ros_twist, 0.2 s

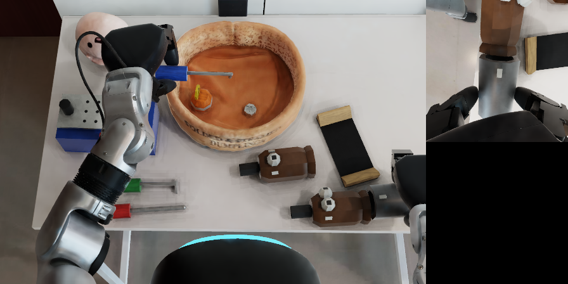R 268 -249 48, 4 -2 -100, 98 19 4, 47, tips -17 57 128, -18 113 126, -50 44 58. L 427 102 130, 14 -33 -94, 98 -10 18, 21, tips 8 70 122, 10 97 128, 46 41 54. Camera 1 3 849, 40 4 -92, 3 -100 -3

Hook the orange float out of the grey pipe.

right_twist: {linear: {x: 0.002, y: 0.004, z: -0.043}, angular: {x: 0.00, y: 0.00, z: 0.00}}
right_gripper: {position: 0.000}
right_thumb: {thumb_x: 0.000, thumb_y: 0.000, thumb_z: 0.000}
right_index: {index_x: 0.000, index_y: 0.000, index_z: 0.000}
right_middle: {middle_x: 0.000, middle_y: 0.000, middle_z: 0.000}
left_twist: {linear: {x: 0.000, y: 0.000, z: 0.000}, angular: {x: 0.00, y: 0.00, z: 0.00}}
left_gripper: {position: 0.007}
left_thumb: {thumb_x: 0.000, thumb_y: 0.000, thumb_z: 0.000}
left_index: {index_x: 0.000, index_y: 0.000, index_z: 0.000}
left_middle: {middle_x: 0.000, middle_y: 0.000, middle_z: 0.000}
